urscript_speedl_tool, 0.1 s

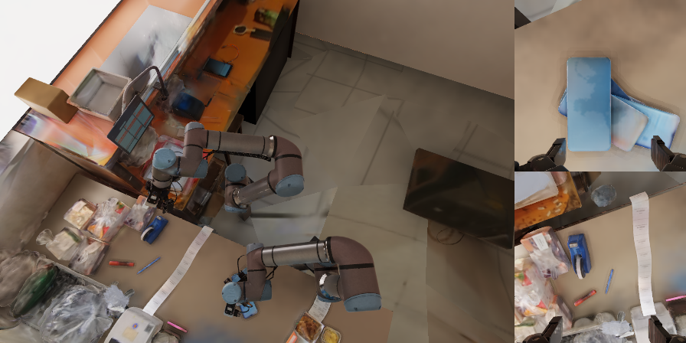R -427 1142 282, -34 87 -35, 73 0 -68, 88. L -95 1439 -74, 1 100 -4, 68 -4 -73, 88. Camera 1608, 0 93 36, 100 0 0

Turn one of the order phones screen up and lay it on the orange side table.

speedl(in_tool([0.000, 0.000, 0.000, 0.00, 0.00, 0.00]), a=5) # right
rq_move(0) # right
speedl(in_tool([-0.003, -0.007, 0.009, -0.01, 0.04, 0.05]), a=5) # left
rq_move(0) # left
